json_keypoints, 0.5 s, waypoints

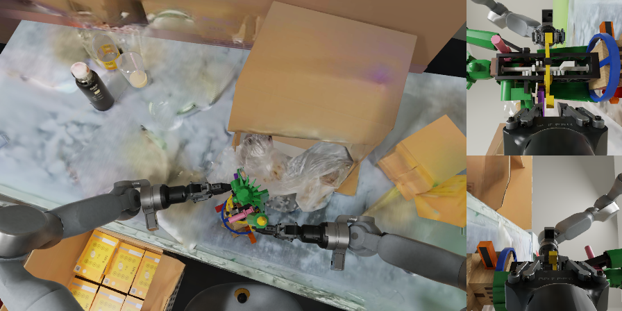R 303 -31 151, 13 99 -1, 0 0 100, 24. L 421 37 155, 10 -99 -1, 0 1 -100, 25. Camera 151 36 1158, 34 -1 -94, -4 -100 0
{"right": {"points": [287.3, -149.7, 151.6, 302.9, -30.8, 129.0, 303.0, -30.6, 173.0]}, "left": {"points": [408.9, 155.9, 156.1, 420.9, 36.7, 132.7, 421.1, 36.4, 177.9]}}

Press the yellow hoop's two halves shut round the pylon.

{"right": {"points": [287.8, -142.0, 153.4, 304.7, -23.1, 144.0, 304.7, -23.2, 164.0]}, "left": {"points": [409.4, 149.2, 156.1, 421.5, 29.9, 145.3, 421.7, 29.7, 165.3]}}
